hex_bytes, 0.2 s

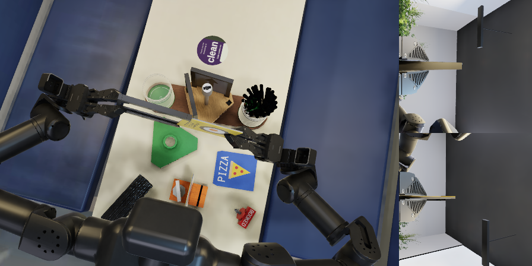R 79 901 155, -80 -58 18, 22 -1 97, 4. L -203 837 221, 84 -50 -20, -23 -1 -97, 14. Camera 1259, -1 98 17, 100 1 0

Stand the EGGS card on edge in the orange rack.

81280B7CE800800800FFF82A7FC7D2800800800FFF
